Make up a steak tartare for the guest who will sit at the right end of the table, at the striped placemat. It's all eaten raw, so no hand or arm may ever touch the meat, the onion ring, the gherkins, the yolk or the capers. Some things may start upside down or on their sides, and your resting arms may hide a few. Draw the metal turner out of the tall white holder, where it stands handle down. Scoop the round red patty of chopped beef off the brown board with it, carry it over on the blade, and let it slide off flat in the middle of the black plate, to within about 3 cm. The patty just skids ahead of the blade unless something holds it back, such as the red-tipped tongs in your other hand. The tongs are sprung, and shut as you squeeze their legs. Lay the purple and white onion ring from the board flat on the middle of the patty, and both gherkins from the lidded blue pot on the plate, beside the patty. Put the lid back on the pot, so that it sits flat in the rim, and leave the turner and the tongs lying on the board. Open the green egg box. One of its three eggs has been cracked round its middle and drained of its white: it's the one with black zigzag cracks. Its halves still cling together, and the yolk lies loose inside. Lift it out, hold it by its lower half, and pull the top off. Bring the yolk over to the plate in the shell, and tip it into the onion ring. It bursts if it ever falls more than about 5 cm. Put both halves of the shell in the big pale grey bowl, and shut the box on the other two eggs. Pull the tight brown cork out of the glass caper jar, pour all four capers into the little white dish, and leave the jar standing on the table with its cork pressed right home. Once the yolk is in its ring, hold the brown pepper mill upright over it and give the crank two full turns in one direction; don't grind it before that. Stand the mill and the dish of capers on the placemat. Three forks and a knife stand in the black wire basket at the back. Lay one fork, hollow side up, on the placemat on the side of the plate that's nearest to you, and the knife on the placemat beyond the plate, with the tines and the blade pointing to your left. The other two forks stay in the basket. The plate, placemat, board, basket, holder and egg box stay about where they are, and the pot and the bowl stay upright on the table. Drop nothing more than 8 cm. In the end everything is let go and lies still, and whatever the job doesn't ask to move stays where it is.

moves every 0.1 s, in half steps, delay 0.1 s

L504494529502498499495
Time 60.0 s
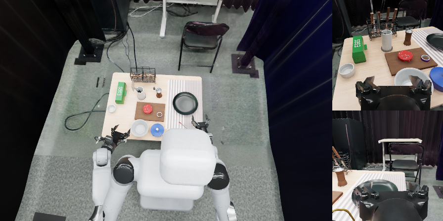C569 R563797362489526596599500512088e585773199 L432800336525559577595499470088e426753191

L507488557503494500495
L512482572504494499489
L517480572506494498491e448536559
L515480572506494498495e439526561
L516488568503496500491
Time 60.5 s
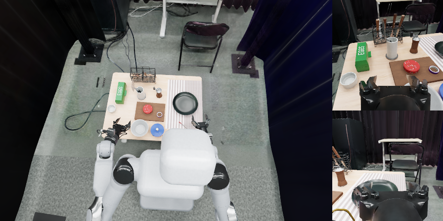C569 R563797362489526596599500512088e585773199 L433797350520557580597499476077e419760200

L515484572504494499492
L515482572504494499495e418496576
L514488568503496500491e419490581
L515488569503496500492
L513486570503496500495
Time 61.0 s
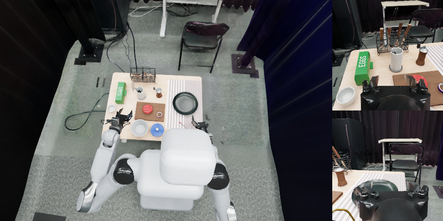C569 R563797362489526596599500512088e585773199 L436793368515554583598499482064e403764219

L515484572504496499491e460508585
L513486570504494499492
L511488565503494500495
L510490542e475492553
L506492534503498500492e473484545
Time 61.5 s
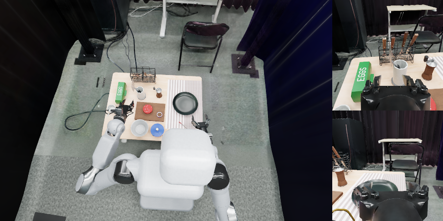C569 R563797362489526596599500512088e585773199 L438790385511552585599499488054e396767239

L505496533502498499492
L506496532502498499495
L502494527e479482537
L504498520e469470535
L502498517500498503500
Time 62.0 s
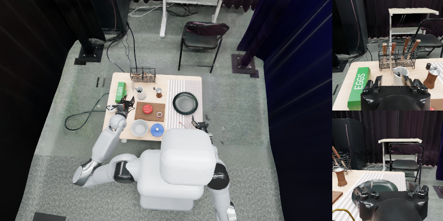C569 R563797362489526596599500512088e585773199 L439788392510550586599499490047e391764248

L503500513
L505498512e474468525
L500500513e465456527
L499500514501498502500
L501502510
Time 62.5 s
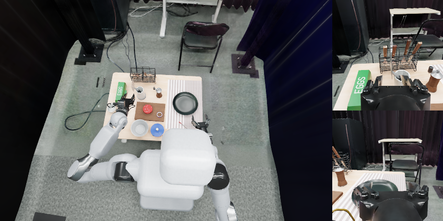C569 R563797362489526596599500512088e585773199 L440787396508550586600499491047e386759254

L502500506e483476514
Le481472511
hold
hold
hold
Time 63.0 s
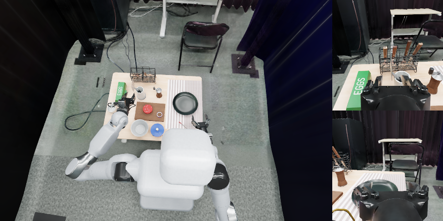C569 R563797362489526596599500512088e585773199 L440787397508550587600499492047e385756258

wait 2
L502512517
L503522537
L504528544e500500545
L504524539e494488545
L501520531
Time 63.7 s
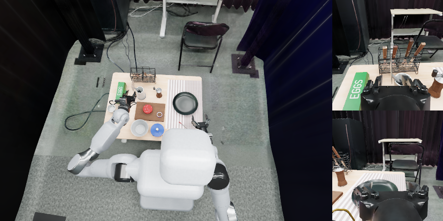C569 R563797362489526596599500512088e585773199 L441791404508549587600499492047e386757263

L504516526
L504512520
L502506511e490482519
L502506509e486474520
L499506511
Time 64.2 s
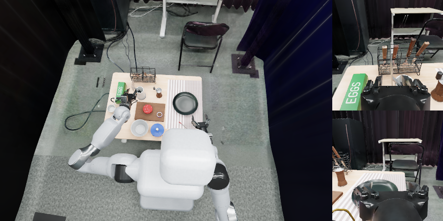C569 R563797362489526596599500512088e585773199 L441794409508549587600499492047e386757269

L502508511
L504506510
L504508510e496492514
L504508510e495488515
L500504506
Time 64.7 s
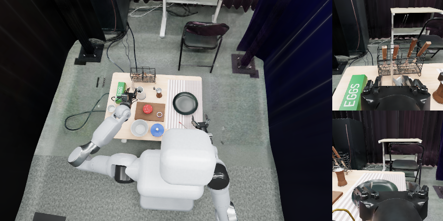C569 R563797362489526596599500512088e585773199 L441796412508550587600499492047e385755272

L500502503500500500460
L500500500500500500460
L500500500500502500466
L502500499500502500486
hold
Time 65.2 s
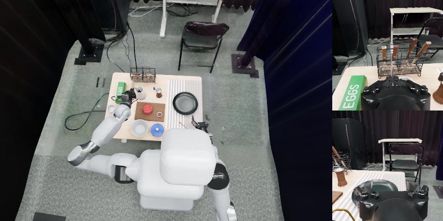C569 R563797362489526596599500512088e586773199 L442796412508549587600499491003e385754272

hold
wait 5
R494492511492496507493 L498476501
R487484522486492515493 L498450501
R488464535487492516485 L500422506
R486466536485492516488e538530565 L504410507
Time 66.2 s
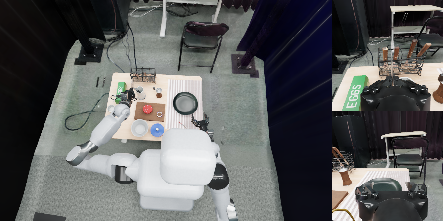C569 R560796365482534592598510516079e589777206 L441790411508551585600500491003e383751273

R488466532486492515492e547522563 L505420506e483462517
R481464533486492512488 L504422505e482456519
R473460536483492514489 L504420505
R473456536486492515493e635470600 L507426505
R449454533488492505493e631458624 L514414504507500499498
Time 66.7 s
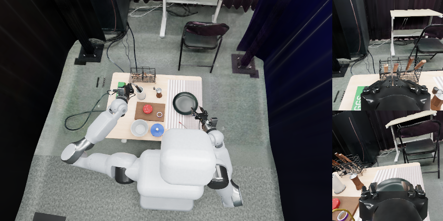C569 R554787373469544584594528520062e603780228 L441773411508551586600500491003e381745277

R424444534489494502494 L521404500507498499498e493466525
R420442527492494499492 L547428499516498500498e498480528
R433448524496496498495e525486624 L564462498523498502498
R439454521496496498500e512488614 L585496488518500500498
R462470514 L557496490513500500498
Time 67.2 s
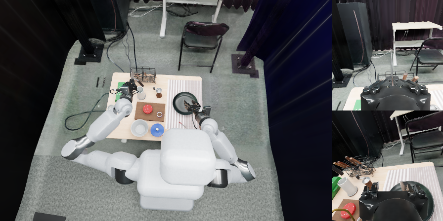C569 R537776380467552579593530519053e618775259 L451759411503539592600502496003e382745282

R461470516499498498500 L556498491511500498498
R451470516493500498500e480496596 L560492493518498500498e528534526
R439456521494498500500e478486612 L582496487520500499498e537544531
R463472516 L554496493513500500498
R463472516497498500492 L556500491511500498498
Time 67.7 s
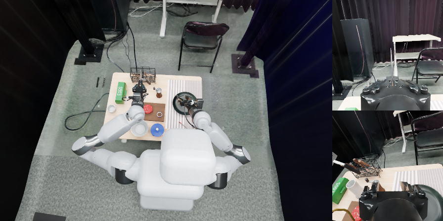C569 R527769383467555577593530519053e615774280 L463759409501527596600503498003e389754287

R452468518493500498492e479472592 L559496494518498500498
R440456523494498500495e478456606 L580508489518500500498
R466472516 L549510492510498499498
R465478517497500497500 L547526493509500498498
R450476519493502495500e468454586 L544530496516498500498
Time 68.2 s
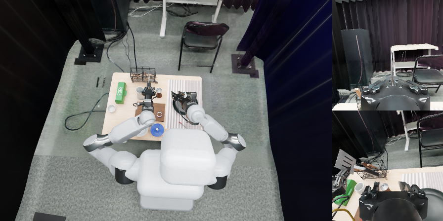C569 R516761387467559574594530518046e609768299 L476759407498514599600504501003e399765291

R436464521496500495500e466436598 L560552490511500501498
R468476518 L537534494507498502498e539540493
R462494514499504490495 L534538497507498499498e539540487
R455502515500510482495e493370593 L533544498510498499498
R448496513501506480500e496336596 L537554494507500499498
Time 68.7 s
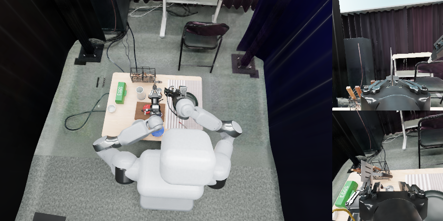C569 R504757390472563573596525514044e601755317 L486768406496502600600505504003e408774291

R472494519503506482500 L529540496506500500498
R475500514503506485500 L516520500
R478504511502506487500e472398540 L506504500e512514490
R482502510504506489500e471410531 L503494500e511512488
R487502509504504489500 L503496500
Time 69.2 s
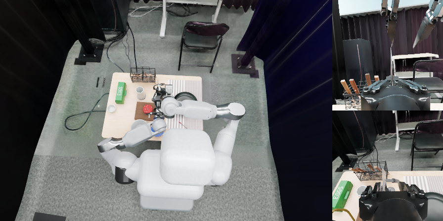C569 R495757393485565575599513509042e596724333 L490775405496500600600506504003e413778289

R488502508501502492500 L504492502
R490504506500504494500e476448512 L504492502
R492500507502504493500e476440512 L504492502
R491498505502502493500 L504492502
R490502506500504494500 L504492502
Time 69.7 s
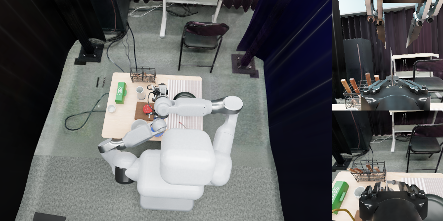C569 R492757394491565576600506507042e590711337 L490775405496500600600505504003e413779288

R494504505e481452506 L501494502
Re494458500 L501496502
R504494505
hold
hold
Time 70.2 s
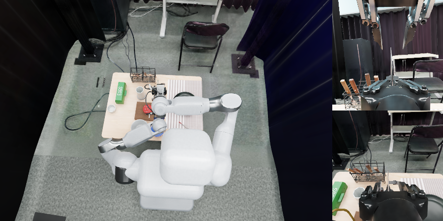C569 R491758395493565576600504505042e586705338 L490775405496500600600505504003e413779288

hold
R497516508
R493532519497502497500
R495536525e480476504
R498528525e486462502
R504514526
R502514517
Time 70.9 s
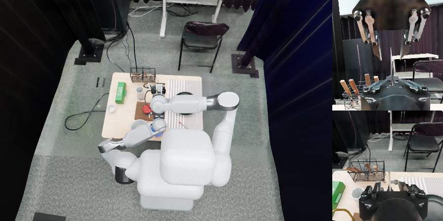C569 R489764399495566575600503504042e583701339 L490775405496499600600505504003e414779289

R499512514e489476499
R498510507e489466499
R502502511
R500506513
R500510513
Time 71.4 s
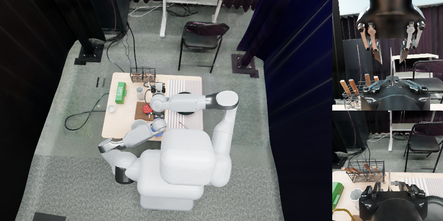C569 R489766402495566575600503504042e582697339 L490775405496499600600505504003e414779289

R499512511e489482499
R500510506499500498460e490480498
R502498506502502499460
R501498502500502500470
R501500502500500500490
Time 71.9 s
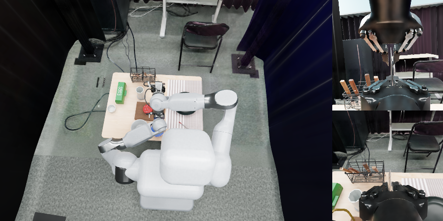C569 R489768404496566575600503504006e580695339 L490775405496499600600505504003e414779289

hold
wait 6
L500500500500500500518
L500500500500500500518
L500500500500500500514
hold
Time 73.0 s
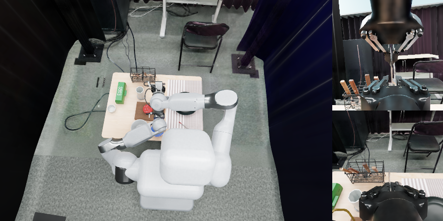C569 R489768404495566575600503504002e580695339 L490774405496499600600505504019e413779288

hold
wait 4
L501502473
L502502448
L506508431497508503500
Re495482497 L505506427494516505500e457488444
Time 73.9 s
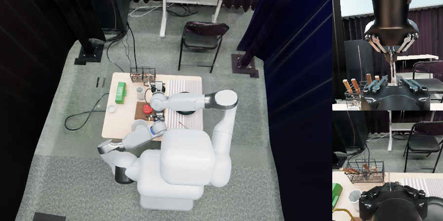C569 R489768404495566575600503504002e581695338 L491774397498499600600505502020e410778285

Re493478498 L501504449495512504500e468492454
R502500493506490498498 L496502471492518507500
R503504485509482495498 L498498483491530511500
R507512475513474491498 L491494484489532512505
R506510471518468490498 L494492484489532512505
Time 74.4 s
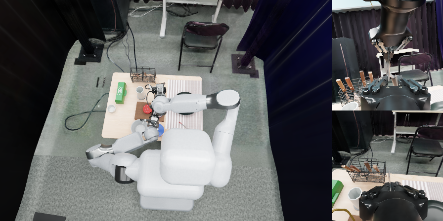C569 R489768402490562578599500513002e583692337 L492775388517507598598511482021e397769277

R511516467516466488498 L494488484491532513505
R508514467516466488498 L493490485492532512500
R511514467518468490498e551508482 L493490485492532512500e448412479
R512516465518468490498e552514481 L491492487491532513500
R514526461516470491498 L490494488491532513500
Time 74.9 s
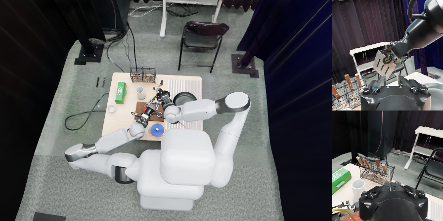C569 R491770396470549582590485541002e594691333 L493775383546520587585518451026e381746274

R514524461519470491498 L488494489491532513500
R518524460519470491498 L489494491491532513506
R523526462522470492498 L488492492492532512506
R524526463523472493498 L486492493492530512505
R525530462523474493498 L486494493491530513500
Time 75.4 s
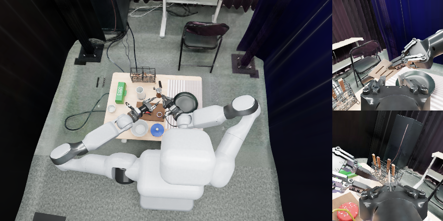C569 R495775386450534579573468560002e604693329 L493774377568534565562520424031e375729271

R526532459523474493498e535528483 L489494494491532513500
R528534460523476493498e535534483 L487492498492530512500
R531534463524476495498 L487492498492530512505
R531534465526476496498 L492492494492532512505
R533536468526478496498 L492490497492530512505e514534538
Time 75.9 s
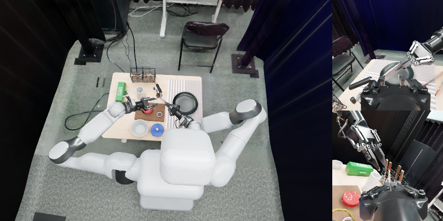C569 R500780375431518570555449566002e612699325 L491774372580548536532516407035e375727275

R532534467526476493498 L493490498491530511500e520538544
R532532470526476493498 L495488497492530509500
R533532471527478495498e522534486 L495492497491530511500
R533534468527478495498e522536483 L496496493489532512500
R533532468527478495498 L496494493491532511500
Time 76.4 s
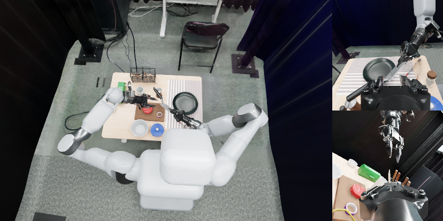C569 R506787364416504554536430562002e616706322 L490773368580559505500509400039e380734288

R533528468529478494498 L495494494491532511506
R535526467529480494498 L496496493491532511506
R538520464532482494498 L498494491489532512505
R540518463533484492498 L496496490489532512500
R541516462533486492498e533520468 L498496491491532511500e520386572
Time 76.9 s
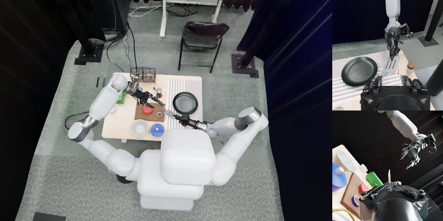C569 R513792353407496535521413545002e620712319 L489772363570566475468498405045e389733306

R540512460533486492498e538520462 L492498491489532515500e526342573
R538504467532490494498 L486502499494518511500e522386547
R532500475527492498498 L485504507498504507500e509444516
R526502478521494497498 L491506505
R516506488511498498498e525512471
